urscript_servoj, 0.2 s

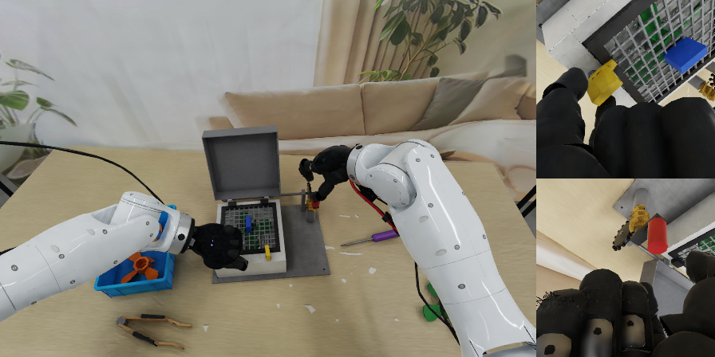R joints -64 -68 72 -92 -64 -24 48, 541 -104 195, -7 42 -90, -98 -18 -1, 40, tips -23 -105 223, -17 -165 199, -1 -115 125, 6 -114 112, 16 -123 109. L joints 48 -45 -22 -86 103 -39 30, 408 105 92, 1 1 -100, 13 -99 -1, 24, tips -4 130 207, 5 157 191, 0 121 121, 2 119 99, 18 123 95. Camera 87 -23 721, 68 5 -74, 1 -100 -5
servoj([-1.1161, -1.1824, 1.2514, -1.6068, -1.1145, -0.4240, 0.8408]) # right
rq_move(148) # right
set_thumb([-0.023, -0.105, 0.223]) # right
set_index([-0.017, -0.165, 0.199]) # right
set_middle([-0.001, -0.115, 0.125]) # right
set_ring([0.006, -0.114, 0.112]) # right
set_little([0.016, -0.123, 0.109]) # right
servoj([0.8317, -0.7819, -0.3825, -1.5037, 1.7978, -0.6853, 0.5176]) # left
rq_move(194) # left
set_thumb([-0.004, 0.130, 0.207]) # left
set_index([0.005, 0.157, 0.191]) # left
set_middle([0.000, 0.121, 0.121]) # left
set_ring([0.002, 0.119, 0.099]) # left
set_little([0.018, 0.123, 0.095]) # left

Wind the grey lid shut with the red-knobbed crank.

rq_move(140) # right
set_thumb([-0.023, -0.106, 0.223]) # right
set_index([-0.016, -0.165, 0.199]) # right
servoj([0.8278, -0.7846, -0.3804, -1.4978, 1.8025, -0.6848, 0.5264]) # left
rq_move(182) # left
